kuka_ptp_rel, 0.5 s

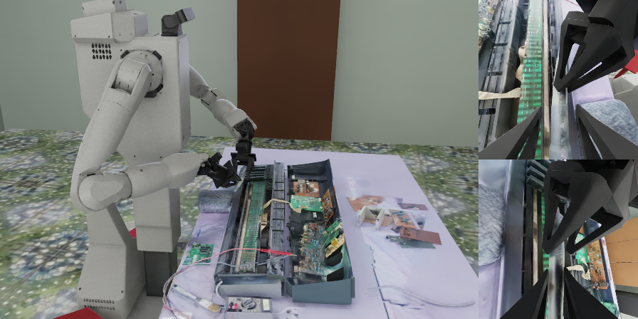R joints 17 -46 32 131 36 -17 26, 347 -52 153, 57 62 -54, 71 -4 70, 19. L joints 30 51 -65 -120 22 33 37, 359 -11 156, -3 -71 -70, -100 5 0, 45. Camera 534 -1816 891, -10 93 -34, 99 10 0

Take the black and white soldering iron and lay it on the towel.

R: PTP_REL {A1 -0.08, A2 0.11, A3 0.00, A4 0.03, A5 -0.16, A6 -0.25, A7 0.12}
R: GRIP(0.0)
L: PTP_REL {A1 0.03, A2 -0.21, A3 -0.08, A4 0.12, A5 -0.08, A6 0.06, A7 0.05}
L: GRIP(0.0)
